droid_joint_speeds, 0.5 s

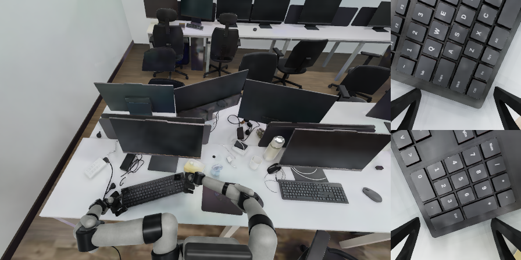R joints -44 4 -69 -77 6 51 -40, 424 125 16, 1 32 -95, 100 -1 0, 90. L joints -28 88 -62 -80 33 -6 -39, 279 516 15, 22 -24 -95, -74 -67 0, 89. Camera -50 76 1176, 64 1 -77, 5 -100 3

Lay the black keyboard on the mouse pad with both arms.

[0.01, -0.03, 0.00, 0.00, 0.00, 0.03, 0.00, 0.01, -0.04, 0.01, -0.03, -0.08, 0.00, 0.09, 0.04, 0.01]
